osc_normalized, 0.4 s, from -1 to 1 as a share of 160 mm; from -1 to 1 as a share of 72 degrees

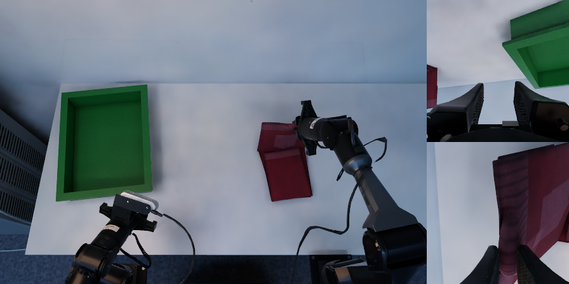R 393 -204 178, 46 17 -87, -87 -12 -48, 12. L 184 229 177, 67 -24 -70, 35 94 0, 33. Camera 7 42 1063, 36 -1 -93, -2 -100 0

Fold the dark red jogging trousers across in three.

[-0.262, -0.044, -0.037, 0.004, -0.056, 0.008, 1.00, 0.000, 0.000, 0.000, 0.000, 0.000, 0.000, 0.32]
